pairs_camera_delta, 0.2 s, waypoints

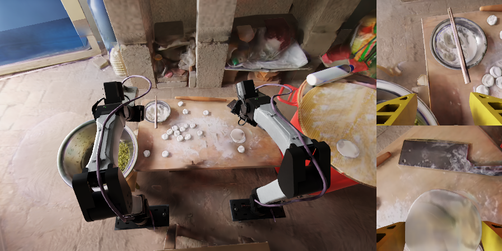R 252 -50 855, 23 3 97, 83 52 -21, 65. L -223 -57 812, 6 -10 99, 100 6 -5, 48. Camera 852, -1 -54 -84

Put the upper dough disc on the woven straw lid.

R: position x=+28 y=-18 z=-68 rotation rx=-5.1 ry=+2.7 rz=+2.9 grip=-2 | L: position x=+0 y=+0 z=+0 rotation rx=-0.1 ry=+0.0 rz=+0.0 grip=+1
